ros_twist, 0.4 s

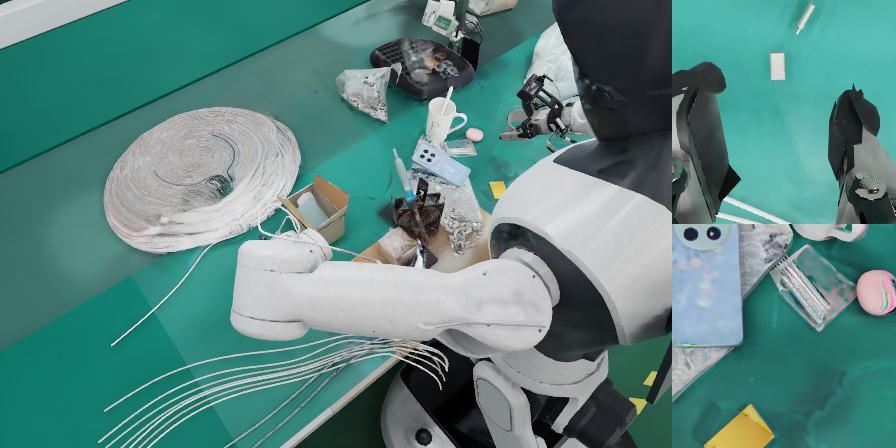R 363 -356 204, 81 19 -56, 26 -96 5, 120. L 380 343 63, 24 3 -97, 14 -99 0, 41. Camera -81 568 1106, 44 -34 -83, -62 -78 0

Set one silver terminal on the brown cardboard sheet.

right_twist: {linear: {x: 0.000, y: 0.000, z: 0.000}, angular: {x: 0.00, y: 0.00, z: 0.00}}
right_gripper: {position: 0.120}
left_twist: {linear: {x: -0.002, y: 0.000, z: -0.032}, angular: {x: -0.02, y: 0.26, z: -0.01}}
left_gripper: {position: 0.022}
